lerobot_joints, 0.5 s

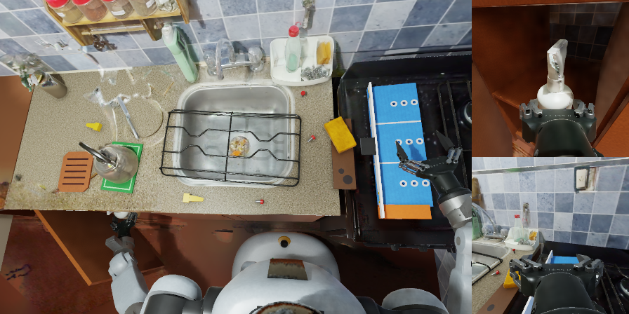R joints -104 59 70 134 41 -32 -22, 422 -345 574, 94 24 -26, 25 -97 1, 102. L joints 98 -62 -60 -53 -39 -12 21, 248 726 124, 77 40 -50, 46 -89 0, 78. Camera 148 7 1363, 26 16 -95, 3 -99 -16
{"right_j1.pos": -104.5, "right_j2.pos": 58.7, "right_j3.pos": 70.1, "right_j4.pos": 133.8, "right_j5.pos": 41.0, "right_j6.pos": -32.4, "right_j7.pos": -21.6, "right_grip.pos": 100, "left_j1.pos": 98.2, "left_j2.pos": -61.6, "left_j3.pos": -60.4, "left_j4.pos": -52.8, "left_j5.pos": -39.1, "left_j6.pos": -11.9, "left_j7.pos": 20.5, "left_grip.pos": 77}

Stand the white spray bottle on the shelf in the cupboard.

{"right_j1.pos": -104.5, "right_j2.pos": 58.7, "right_j3.pos": 70.1, "right_j4.pos": 133.8, "right_j5.pos": 41.0, "right_j6.pos": -32.4, "right_j7.pos": -21.6, "right_grip.pos": 100, "left_j1.pos": 88.5, "left_j2.pos": -57.2, "left_j3.pos": -57.0, "left_j4.pos": -44.0, "left_j5.pos": -37.4, "left_j6.pos": -10.4, "left_j7.pos": 21.3, "left_grip.pos": 37}
